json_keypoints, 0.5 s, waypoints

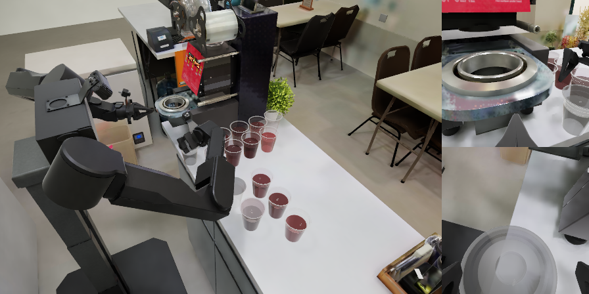R 375 153 117, -15 66 -74, 96 26 3, 99. L 271 344 189, 94 -35 -6, -35 -94 1, 0. Camera 69 -706 882, 35 66 -66, 89 -46 0
{"right": {"points": [393.4, 73.7, 205.5, 317.9, 137.6, 115.3, 432.4, 168.5, 119.3]}, "left": {"points": [159.0, 385.5, 195.4, 267.9, 334.6, 188.6, 274.8, 353.4, 188.5]}}

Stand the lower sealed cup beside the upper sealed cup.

{"right": {"points": [388.3, 73.3, 194.7, 310.3, 136.3, 105.5, 426.4, 166.5, 106.1]}, "left": {"points": [159.1, 385.8, 195.2, 268.0, 334.8, 188.3, 275.0, 353.6, 188.1]}}
